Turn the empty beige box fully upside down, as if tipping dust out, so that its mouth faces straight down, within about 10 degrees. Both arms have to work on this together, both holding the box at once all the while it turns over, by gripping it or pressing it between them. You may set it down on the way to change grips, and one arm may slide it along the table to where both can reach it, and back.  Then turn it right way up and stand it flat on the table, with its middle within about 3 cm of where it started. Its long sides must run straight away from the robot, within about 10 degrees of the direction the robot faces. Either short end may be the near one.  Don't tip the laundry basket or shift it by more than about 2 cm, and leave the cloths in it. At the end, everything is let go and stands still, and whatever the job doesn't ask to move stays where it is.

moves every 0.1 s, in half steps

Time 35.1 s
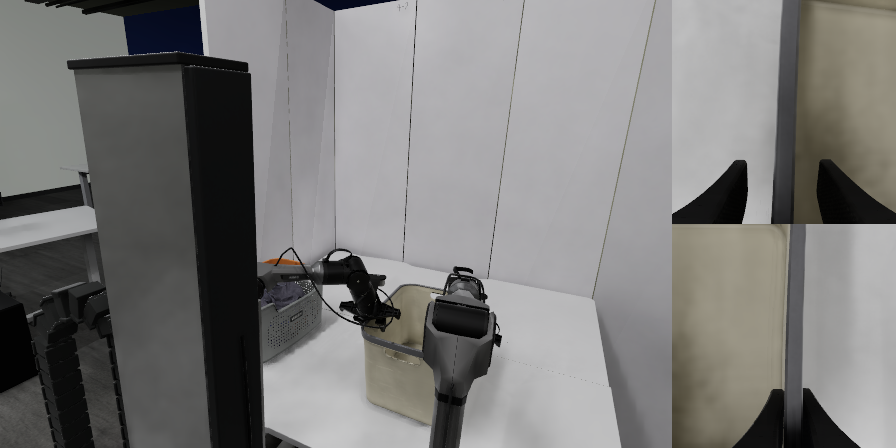C516 R583638463521588542587502452006 L530642493530587539589490455037

R504492507 L498492501504504502500
R504492507 L488468488505504501508
R505492504 L477444476509504499508
R505492504 L472426468510506497500
R505492504 L465422465516508495500
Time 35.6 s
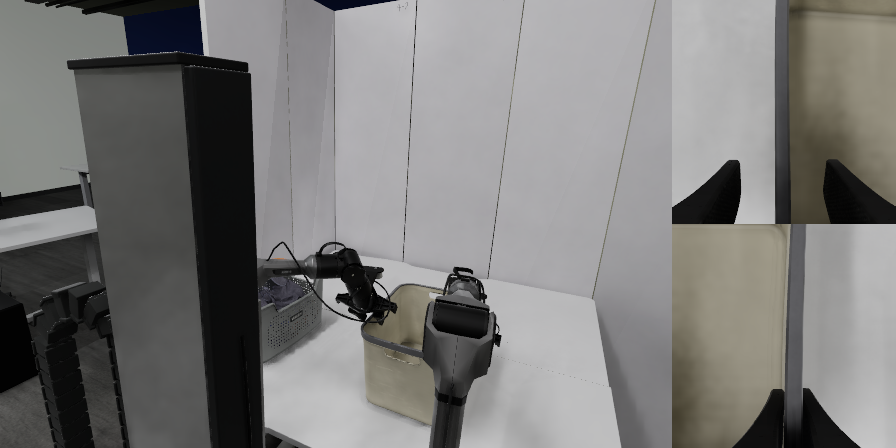C516 R583638463521588542588502452006 L527633490531585543587492451044

R504494502 L461424465522510494500
R504494502 L462434467524510493500
R501494490 L461434469528512488540
R500494479 L460432470531514486540
R499494478 L468444477527512487528
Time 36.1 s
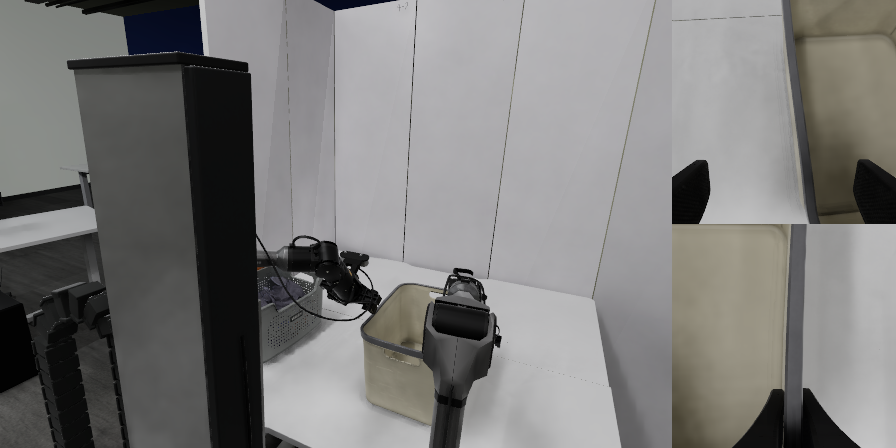C516 R583638462521588543588502452006 L517619484539575554582499443081

R495496452 L465446479529512486522
R490496427499502503495 L457448479530514485515
R492496435 L466460481525512488508
R492492431 L484474488514508492500
R491492424502500503496 L499488494506504494500
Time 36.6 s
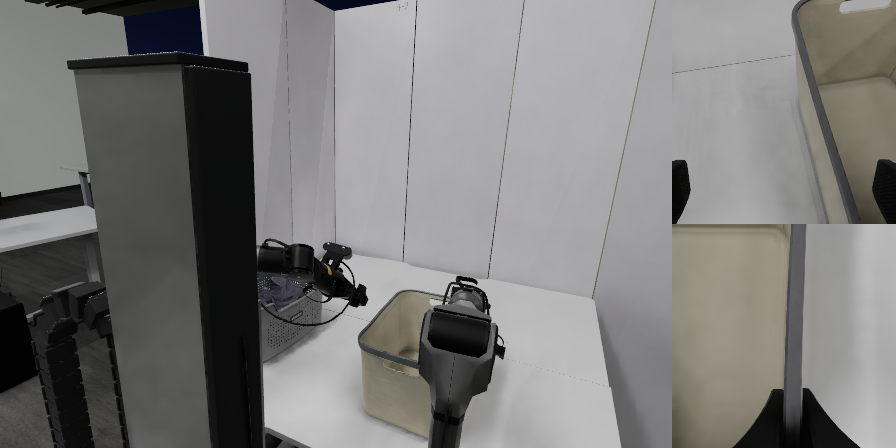C516 R580638451520588544588503453005 L510610481547562562578504437099

R491492433 L504498495
R489492430 L506502494
R487490426503504505496 L506500494
R489490437503504505496 L506500494
R491490449503506505496 L504500495
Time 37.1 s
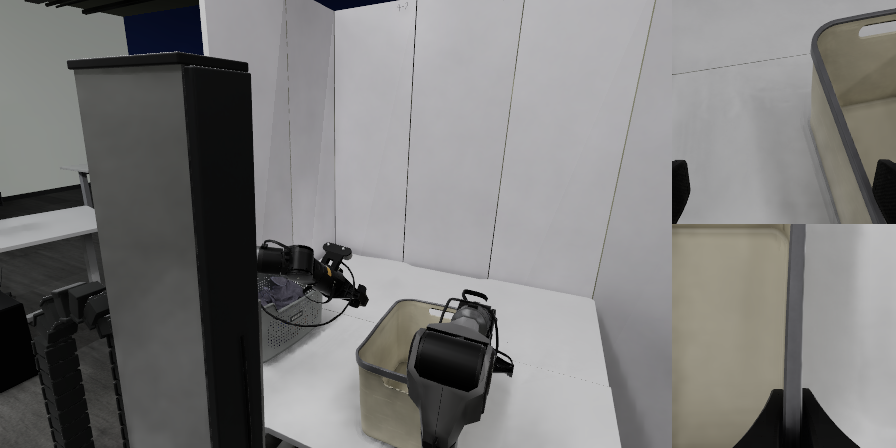C516 R578638437519587545589504455005 L511610480548562562577504437099

R492488458503506505496
R493500472503506505496
R494512482503506505496
R496508493503506505535
R497506495500506504536
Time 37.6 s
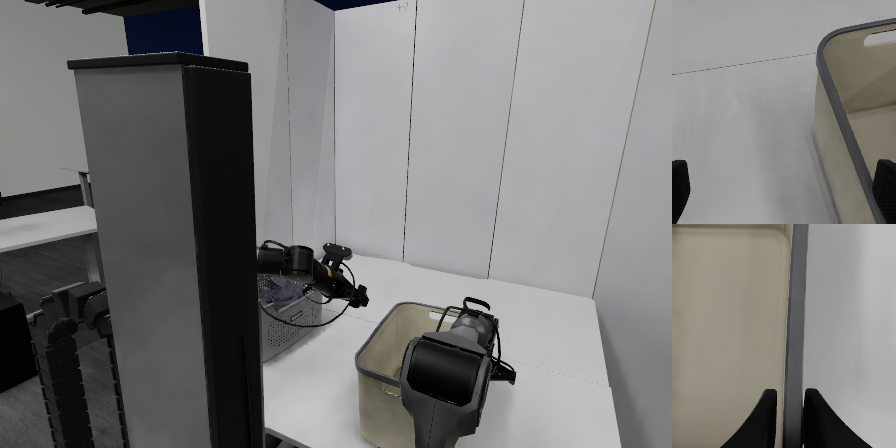C516 R577639433519587545590503457023 L511610480548562562577503437099

R497504495501510506526
R500496500505514509507
R501494502505514509500
R502490503505516509500
R500490504505514509500
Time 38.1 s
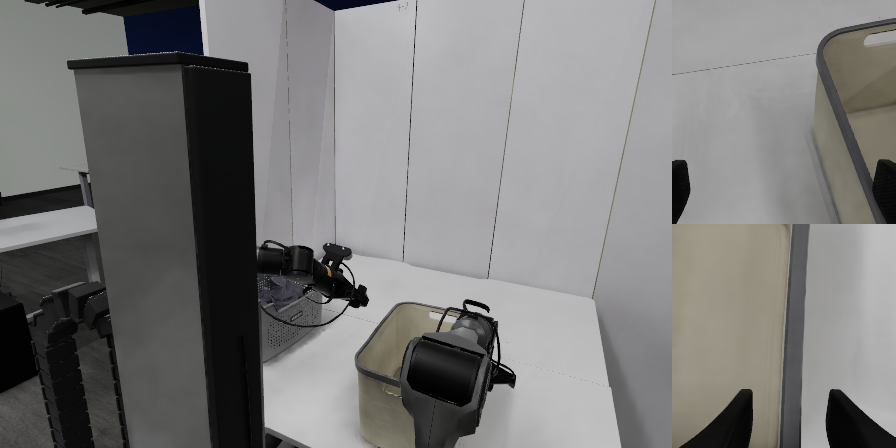C516 R577640432519588544590503456039 L511610480548562562577503437099

R494466490507510505514
R488442475509506499514
R483424463511504496507
R483420459515504489515
R484428461517502485514
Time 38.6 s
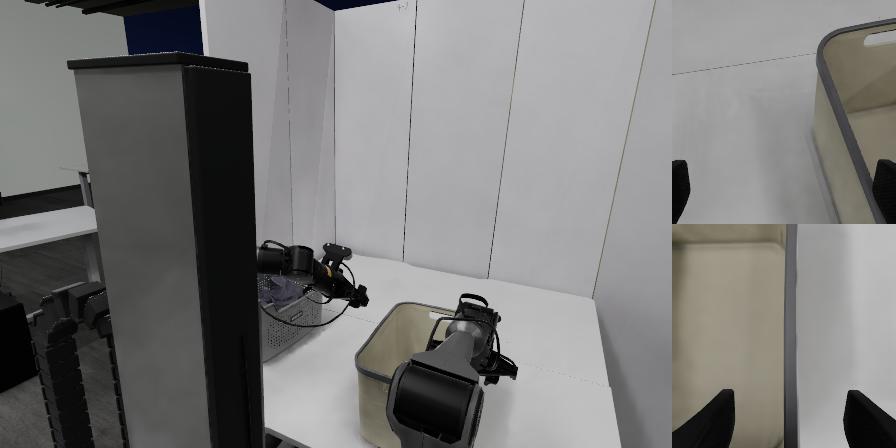C516 R575628428523583551588504453062 L511610480548562562577503437099

R486438464517502485508
R487452470514500487500
R491476480507500491500
R490484483505500493514
R490486483507500491514
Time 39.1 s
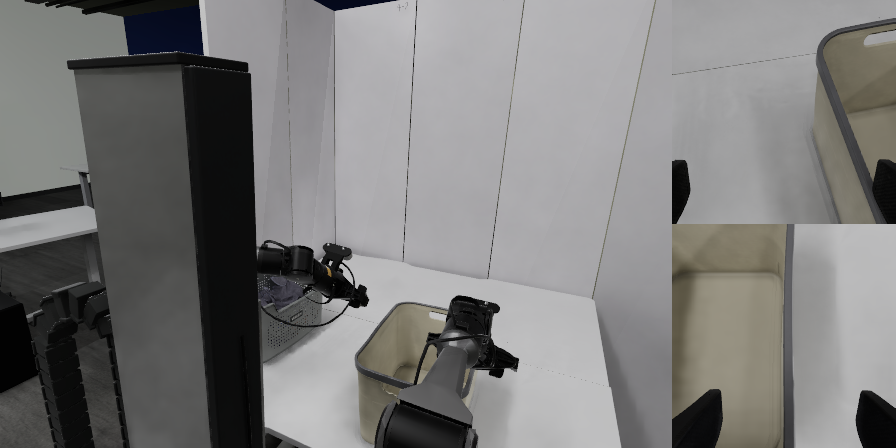C516 R573619424530576558588502453075 L511610480548562562577503437099

R492484482508500490507
R494484485507502491500
R496484489507502491500
R497486490508502493500
R496486489508500493500
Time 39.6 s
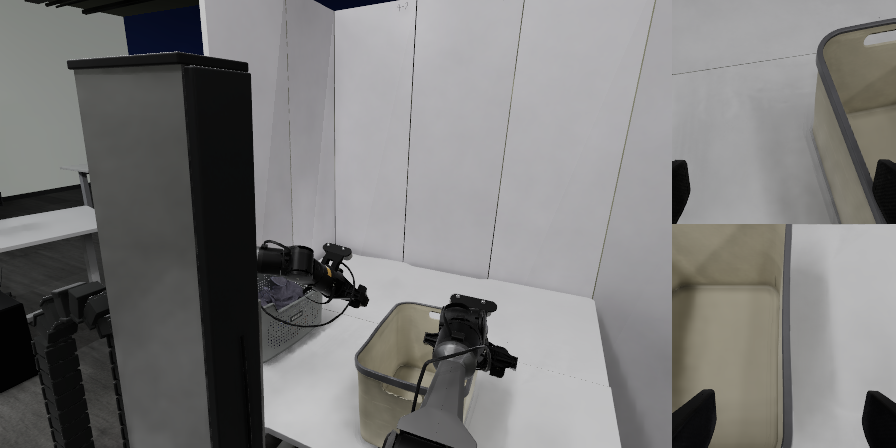C516 R572616421534571562588500452079 L511610480548562562577503437099

R495488491508500493500
R497490495506500494500
R499496498
hold
hold
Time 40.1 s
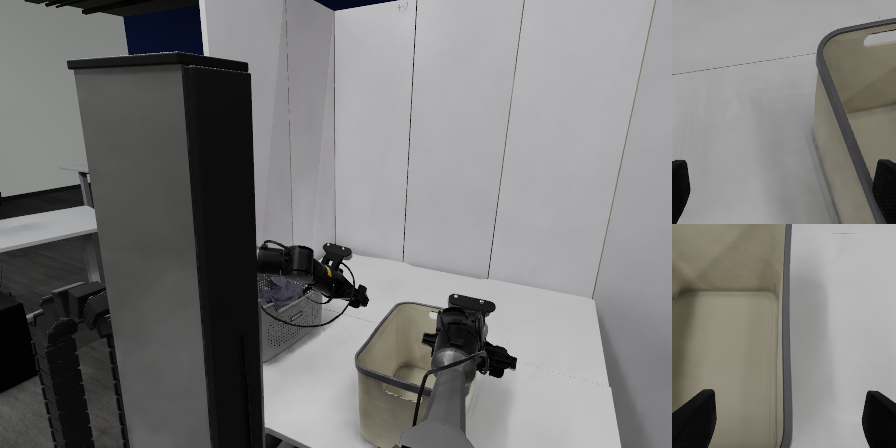C516 R571614420536569563588499452079 L511610480548562562577503437099

hold
hold
hold
hold
hold
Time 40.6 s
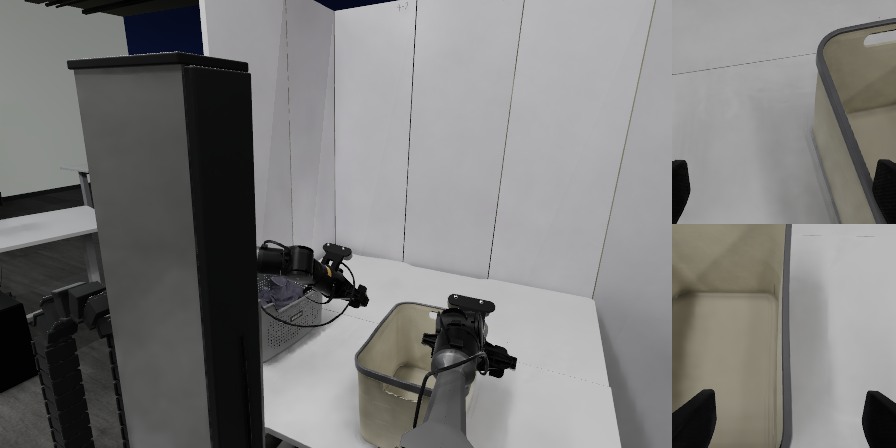C516 R571614420536568564588499452079 L511610480548562562577503437099

hold
hold
hold
hold
hold
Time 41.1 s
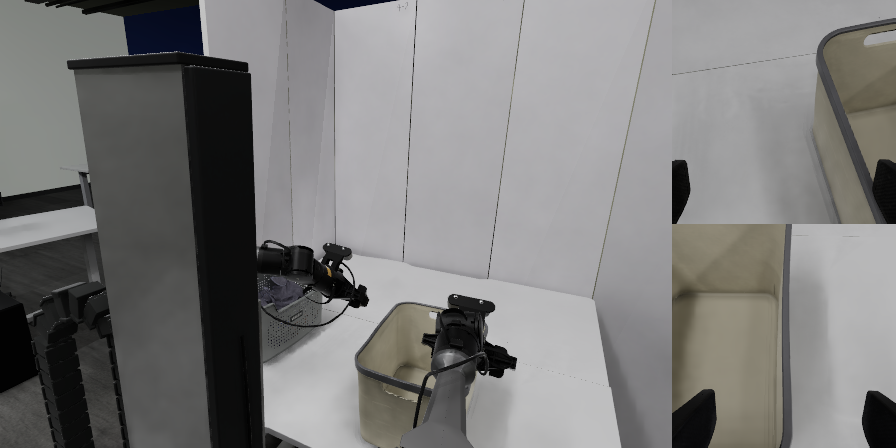C516 R571614420536568564588499452079 L511610480548562562577503437099

hold
hold
hold
hold
hold
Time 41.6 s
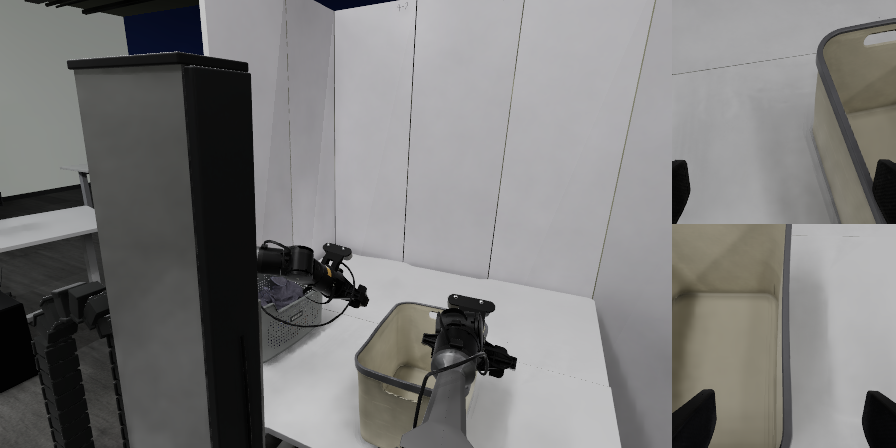C516 R571614420536568564588499452079 L511610480548562562577503437099

done
